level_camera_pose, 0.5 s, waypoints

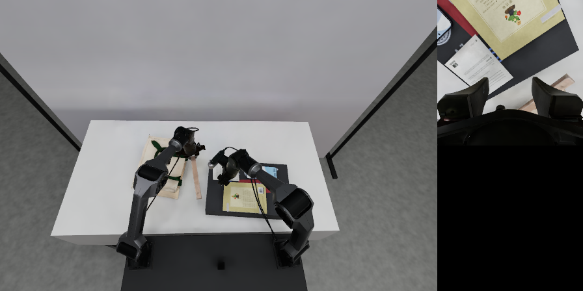R 63 947 423, -13 99 10, -63 0 -77, 58. L -107 1029 573, 7 99 8, -97 8 -22, 24. Camera 1145, 2 85 53, 100 -3 0
R516737356487599510437500423058 L473757393507599508403508478024

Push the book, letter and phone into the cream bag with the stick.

R516737356487599510437500423057 L475750389504599511431510429000
